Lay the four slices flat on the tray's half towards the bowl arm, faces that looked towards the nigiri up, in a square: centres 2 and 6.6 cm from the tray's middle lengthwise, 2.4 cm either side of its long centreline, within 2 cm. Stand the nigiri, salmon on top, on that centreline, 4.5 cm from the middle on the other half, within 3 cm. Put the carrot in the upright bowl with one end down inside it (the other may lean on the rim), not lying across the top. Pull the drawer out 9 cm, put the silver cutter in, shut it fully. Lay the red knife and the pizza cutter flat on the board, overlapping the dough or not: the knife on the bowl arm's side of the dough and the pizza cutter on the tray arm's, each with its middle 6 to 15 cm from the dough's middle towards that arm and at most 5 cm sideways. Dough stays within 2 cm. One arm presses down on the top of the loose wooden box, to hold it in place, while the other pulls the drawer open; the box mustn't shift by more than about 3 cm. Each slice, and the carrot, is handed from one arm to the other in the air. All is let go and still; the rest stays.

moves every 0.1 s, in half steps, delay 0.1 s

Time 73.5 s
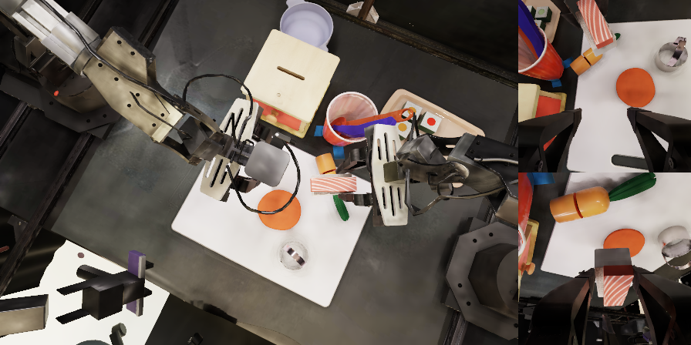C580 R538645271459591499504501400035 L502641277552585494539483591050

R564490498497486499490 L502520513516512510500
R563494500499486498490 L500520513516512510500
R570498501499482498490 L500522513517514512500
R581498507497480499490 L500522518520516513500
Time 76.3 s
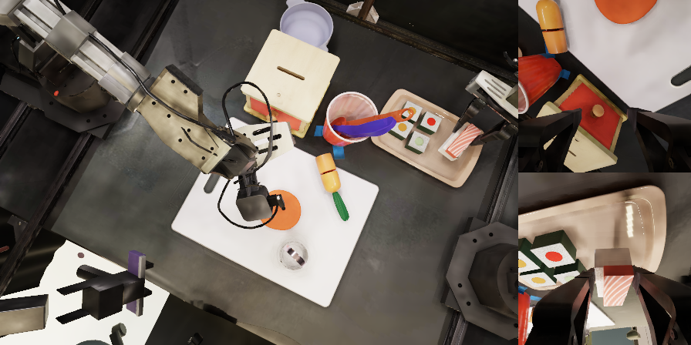C580 R604666300474592470572498431035 L501649291527591532593467517050

R498538496 L499520521533530517500
R497520495 L499520521533530517500
R497508495 L499520521533530517500
R498504496 L501518520533530517500
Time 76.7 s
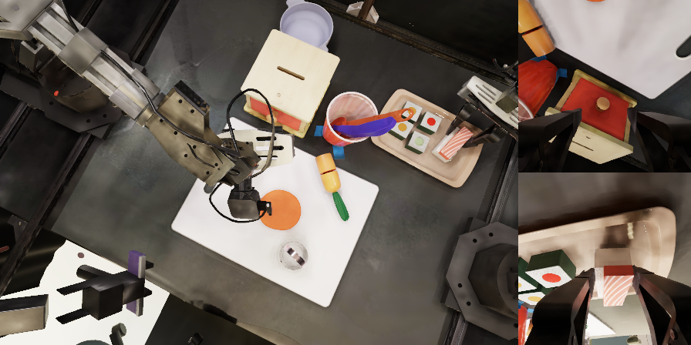C580 R604671300474592471572498431035 L501651294526586544596474493050

R499504494 L501518520533530517500
R500502496 L502518521533530517500
L502518521533530517500
L499522525536532518500
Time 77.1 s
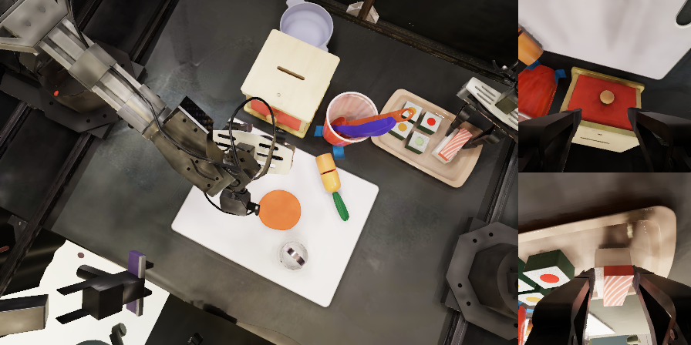C580 R604672300474592470572498431035 L502652297528580554595486471050

L499524525527522514500
L497528521516512510500
L497528521511506508500
L498528523510504506500
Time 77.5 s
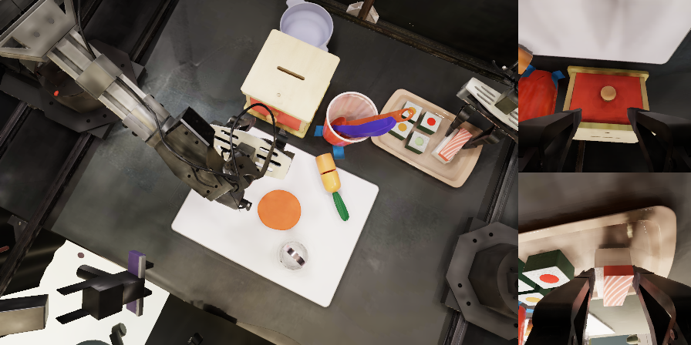C580 R604672300474592470572498431035 L503654300531574559591495459050

L498528523510504506500
L499528525508502507500
L498526523508502507500
L496522520507500505500
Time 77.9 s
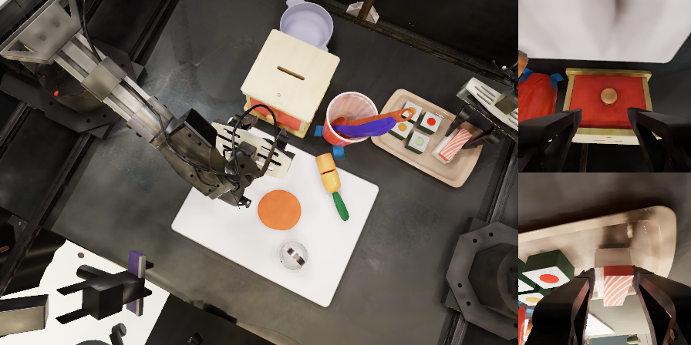C580 R604672300474592470572498431035 L504656301532573560590497456050

L495518516505500506500
L494516514505500506500
L491514513504498505500
L491514513504498505500
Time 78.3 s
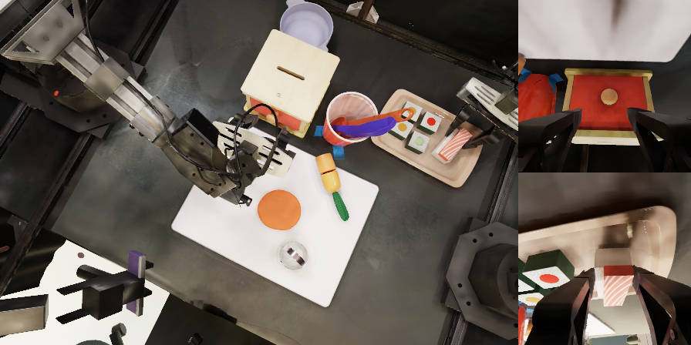C580 R604672300474592470572498431035 L504656302532573560590497456050

L491516513504498505500
L494512510
L496508506
L500504504
